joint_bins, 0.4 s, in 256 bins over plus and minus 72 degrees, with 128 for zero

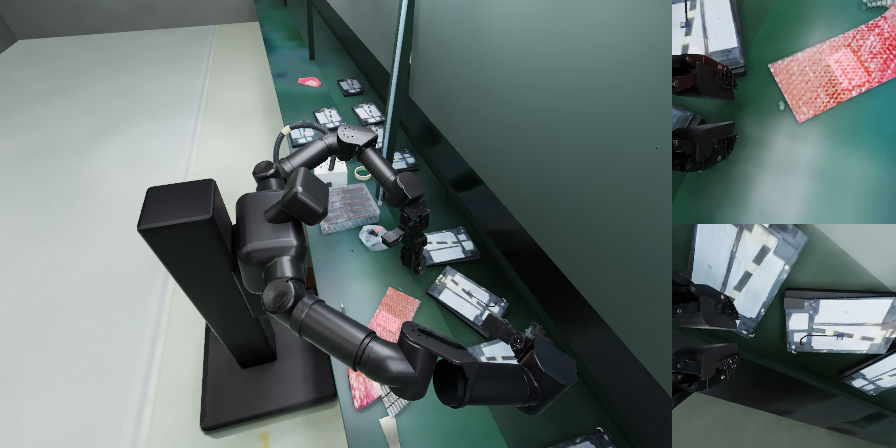R joints 65 -131 -38 -50 -18 -43 24, 654 -374 134, 55 39 -74, 60 43 67, 19. L joints 75 155 67 -94 9 -7 -57, 457 -31 54, 3 -28 -96, -31 91 -28, 29. Camera 34 -578 1019, 15 65 -75, 97 -24 -1

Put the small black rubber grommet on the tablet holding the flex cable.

123 135 130 131 130 118 131 62 112 107 117 85 124 144 122 52
